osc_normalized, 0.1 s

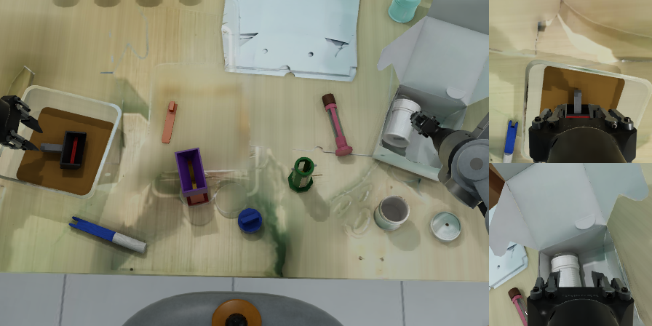R 582 -358 73, 59 8 -80, -45 -79 -41, 52. L 526 403 72, -1 -25 -97, 100 -5 0, 37. Camera 91 -19 1251, 32 1 -95, 3 -100 0

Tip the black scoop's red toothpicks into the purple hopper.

[-0.005, -0.005, 0.003, 0.008, 0.000, 0.005, -0.12, 0.000, 0.000, 0.000, 0.000, 0.000, 0.000, 0.30]
